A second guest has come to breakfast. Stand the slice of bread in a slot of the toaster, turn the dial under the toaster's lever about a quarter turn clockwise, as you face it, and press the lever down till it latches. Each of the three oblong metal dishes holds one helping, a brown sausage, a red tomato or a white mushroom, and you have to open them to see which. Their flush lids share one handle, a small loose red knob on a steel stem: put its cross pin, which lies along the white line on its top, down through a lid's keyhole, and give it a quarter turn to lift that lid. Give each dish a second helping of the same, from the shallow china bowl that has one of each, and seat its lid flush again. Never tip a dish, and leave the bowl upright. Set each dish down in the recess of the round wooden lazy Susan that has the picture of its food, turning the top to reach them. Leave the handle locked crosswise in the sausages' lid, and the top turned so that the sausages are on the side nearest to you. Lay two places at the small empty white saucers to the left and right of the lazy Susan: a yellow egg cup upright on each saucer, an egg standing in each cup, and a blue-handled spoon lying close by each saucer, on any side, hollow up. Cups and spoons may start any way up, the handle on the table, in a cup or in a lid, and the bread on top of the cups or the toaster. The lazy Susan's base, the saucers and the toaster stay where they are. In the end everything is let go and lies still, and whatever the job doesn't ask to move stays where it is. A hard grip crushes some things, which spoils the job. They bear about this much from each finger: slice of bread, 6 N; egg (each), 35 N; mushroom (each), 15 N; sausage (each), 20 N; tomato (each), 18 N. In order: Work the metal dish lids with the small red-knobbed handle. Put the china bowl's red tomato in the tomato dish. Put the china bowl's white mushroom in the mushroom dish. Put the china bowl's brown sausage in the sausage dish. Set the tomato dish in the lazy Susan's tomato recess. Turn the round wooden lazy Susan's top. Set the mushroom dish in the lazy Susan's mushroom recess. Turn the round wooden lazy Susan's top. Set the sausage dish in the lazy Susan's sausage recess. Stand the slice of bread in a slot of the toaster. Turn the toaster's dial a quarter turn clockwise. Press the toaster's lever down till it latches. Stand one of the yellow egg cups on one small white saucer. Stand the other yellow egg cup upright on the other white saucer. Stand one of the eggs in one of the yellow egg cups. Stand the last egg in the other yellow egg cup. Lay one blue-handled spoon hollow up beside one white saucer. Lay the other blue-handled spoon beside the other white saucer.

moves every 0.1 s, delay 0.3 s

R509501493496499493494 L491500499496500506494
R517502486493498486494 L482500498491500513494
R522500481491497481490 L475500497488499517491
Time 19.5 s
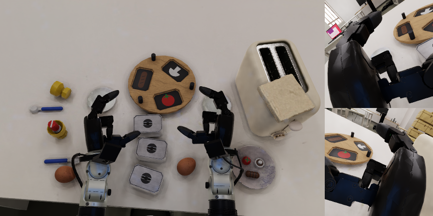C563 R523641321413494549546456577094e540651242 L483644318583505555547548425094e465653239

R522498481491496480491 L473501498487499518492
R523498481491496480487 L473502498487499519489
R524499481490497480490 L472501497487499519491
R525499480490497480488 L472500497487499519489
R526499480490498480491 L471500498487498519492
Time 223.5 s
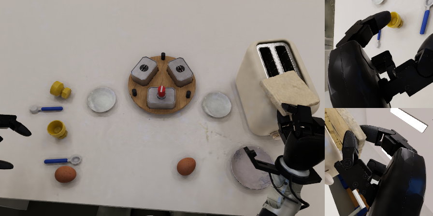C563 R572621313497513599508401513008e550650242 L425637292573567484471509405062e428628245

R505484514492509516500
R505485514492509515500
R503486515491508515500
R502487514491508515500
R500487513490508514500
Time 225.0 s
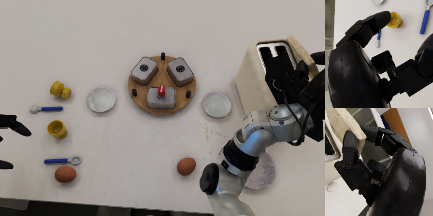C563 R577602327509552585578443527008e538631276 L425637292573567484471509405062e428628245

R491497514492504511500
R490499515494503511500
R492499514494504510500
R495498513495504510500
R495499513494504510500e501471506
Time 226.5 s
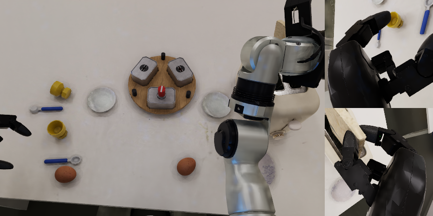C563 R574601340489570571598496519008e540600286 L425637292573567484471509405062e428628245

R499496501499500496500
R500492500500500495500
R500491500500500495500
R499490500501500496500
R500492499501500496500
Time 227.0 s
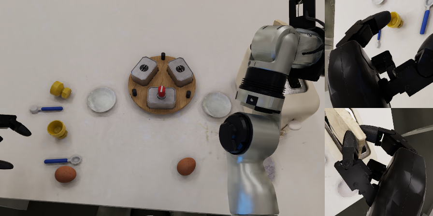C563 R574603341486571569598502518008e540594285 L425637292573567484471509405062e428628245

R501494499501500497500
R501496499
hold
hold
hold
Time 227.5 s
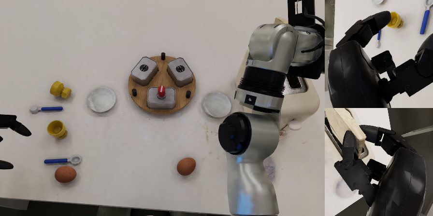C563 R573601341488571569598499519007e540593285 L425637292573567484471509405062e428628245

hold
hold
hold
hold
hold
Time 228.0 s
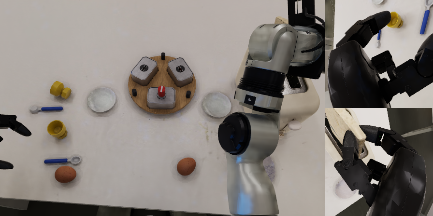C563 R573600341488571570598498518007e540593285 L425637292573567484471509405062e428628245

R500504502500502500500
R500507503501503500500
R498511504
R499511503502501501500
R500511502
R500511501
R500512501
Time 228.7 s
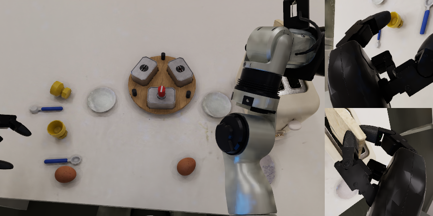C563 R573604342491571570599497515007e539596286 L425637292573567484471509405062e428628245

R501512500
R501512500
R500513500
R500513501e492512499
R501513501e491511499
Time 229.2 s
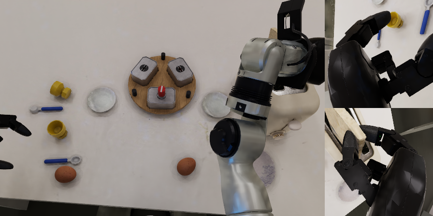C563 R573611342491571570599499515007e537602286 L425637292573567484471509405063e428628245

R502514501
R503514500
R502509500
R501506501
R501505501
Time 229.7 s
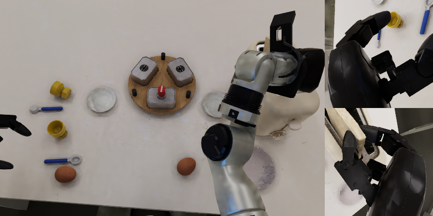C563 R573618342490570570599499515007e535607286 L425637292573567484471509405063e428628245

R500506502
R499507502
R499507502
R499505502
hold
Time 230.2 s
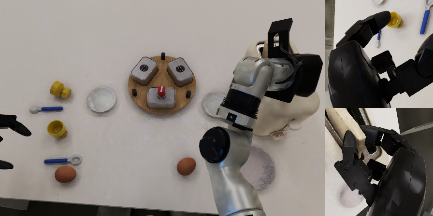C563 R574621342491571570599498514007e534610285 L425637292573567484471509405063e428628245

hold
hold
hold
hold
hold
